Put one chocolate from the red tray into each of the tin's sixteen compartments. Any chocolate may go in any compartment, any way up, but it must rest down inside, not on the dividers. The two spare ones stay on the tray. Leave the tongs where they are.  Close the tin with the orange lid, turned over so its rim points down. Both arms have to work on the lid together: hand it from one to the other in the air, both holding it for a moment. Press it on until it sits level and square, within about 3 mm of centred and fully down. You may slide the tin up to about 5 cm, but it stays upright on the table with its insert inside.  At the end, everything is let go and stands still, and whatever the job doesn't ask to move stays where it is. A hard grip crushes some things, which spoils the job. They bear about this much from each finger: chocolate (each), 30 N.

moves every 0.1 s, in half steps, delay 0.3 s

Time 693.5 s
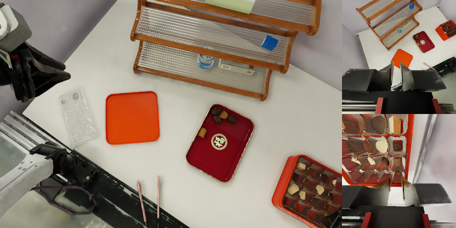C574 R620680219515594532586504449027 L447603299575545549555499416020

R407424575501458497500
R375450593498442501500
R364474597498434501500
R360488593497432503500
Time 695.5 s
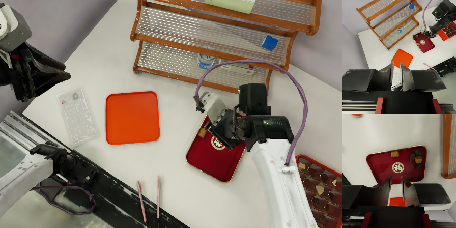C574 R538670285470593521560502580027 L447603299575545549555499416020

R483524513
R487510509
R486506503
R487504499
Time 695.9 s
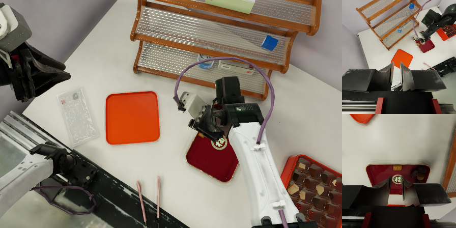C574 R530678288468594514550504586027 L447603299575545549555499416020

R488504496
R487504494
R487504494
R490506495
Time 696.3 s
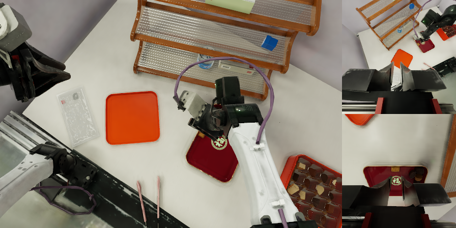C574 R530678290467593516550502587027 L447603299575545549555499416020

R492506495
R497504497
R501504497
R501504497
hold
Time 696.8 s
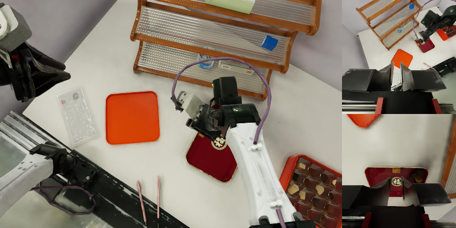C574 R528678290467593516549503587027 L447603299575545549555499416020

hold
hold
R500508506502500499516
R499518513504500500516
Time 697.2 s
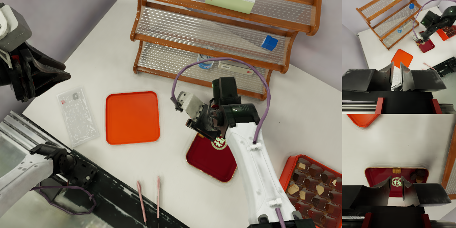C574 R528679289467593515549503587027 L447603299575545549555499416020

R498526511504500500513
R497532510502500499500
R498528507
R497522510
